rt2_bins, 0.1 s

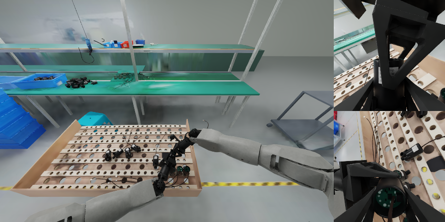R 533 17 227, -25 68 -69, 82 -23 -52, 44. L 529 26 210, 92 -37 -14, -39 -87 -29, 46. Base. Camera 157 59 927, 77 0 -64, 0 -100 0

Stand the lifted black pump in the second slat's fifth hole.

0 128 128 128 129 128 128 158 127 128 128 128 128 128 159 128 128 128
